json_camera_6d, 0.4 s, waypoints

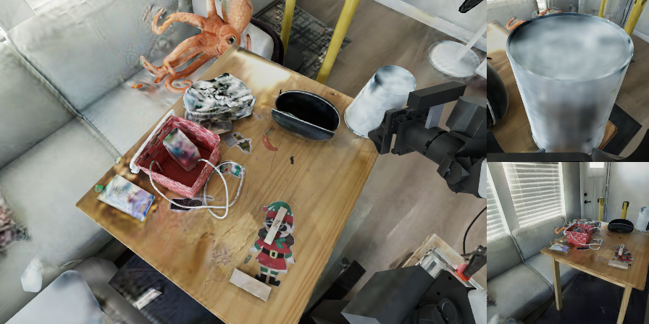R 329 -68 622, -24 -52 82, 96 -26 12, 56. Camera 545, 1 -45 -89
{"arm": {"position": [0.329, -0.068, 0.622], "rotation": [-0.147, -0.814, -0.562, 0.958, -0.258, 0.123], "gripper": 0.056}}

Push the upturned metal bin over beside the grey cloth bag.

{"arm": {"position": [0.314, -0.103, 0.631], "rotation": [-0.298, -0.733, -0.611, 0.780, -0.557, 0.287], "gripper": 0.056}}
